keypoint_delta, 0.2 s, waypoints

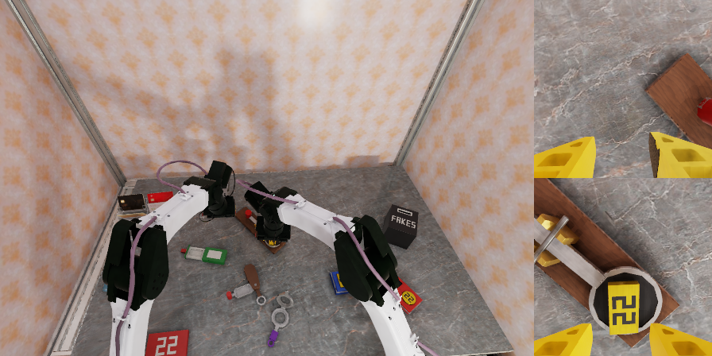R 10 745 456, -2 97 23, 100 4 -6, 36. L -155 723 539, 3 92 40, 100 -5 4, 33. Camera 800, -1 72 69, 100 1 0

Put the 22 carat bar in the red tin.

R503516504502500499494500501 L499500500498500500507499501
